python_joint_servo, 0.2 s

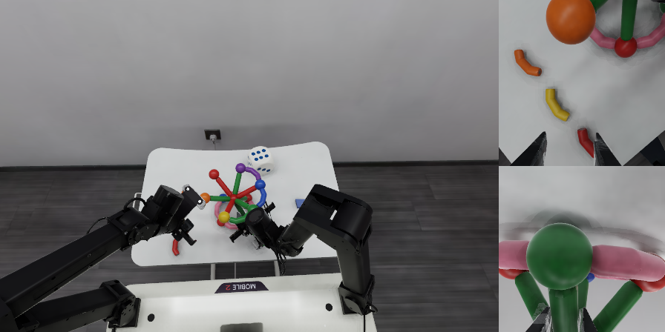R joints 54 111 30 46 18 -175, 282 -13 59, 69 43 -58, -58 81 -9, 17. L joints -38 64 38 -34 -10 15, 230 158 158, 45 -18 -87, -71 -67 -23, 30. Camera -101 -23 925, 54 -2 -84, -5 -100 -1
right.servo_j([0.945, 1.946, 0.517, 0.797, 0.316, -3.052])
right.gripper.move(0.017)
left.servo_j([-0.661, 1.115, 0.665, -0.598, -0.167, 0.254])
left.gripper.move(0.030)

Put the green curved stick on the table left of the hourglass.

right.gripper.move(0.000)
left.servo_j([-0.869, 0.913, 0.520, -0.396, -0.271, 0.529])
